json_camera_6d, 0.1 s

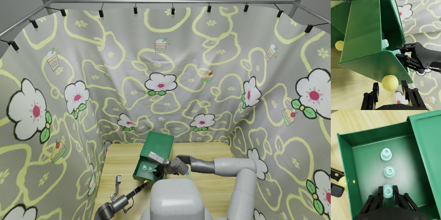R -64 386 1067, -54 37 76, 42 -66 62, 18. L -119 455 1029, 74 -32 59, 35 -57 -74, 45. Camera 1257, 1 -68 -73
{"right": {"position": [-0.064, 0.386, 1.067], "rotation": [-0.731, -0.651, -0.206, 0.417, -0.665, 0.620], "gripper": 0.018}, "left": {"position": [-0.119, 0.455, 1.029], "rotation": [-0.577, -0.754, 0.314, 0.345, -0.574, -0.742], "gripper": 0.045}}

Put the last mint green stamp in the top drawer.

{"right": {"position": [-0.066, 0.392, 1.072], "rotation": [-0.728, -0.654, -0.207, 0.418, -0.662, 0.622], "gripper": 0.000}, "left": {"position": [-0.119, 0.455, 1.029], "rotation": [-0.578, -0.754, 0.313, 0.347, -0.574, -0.742], "gripper": 0.046}}
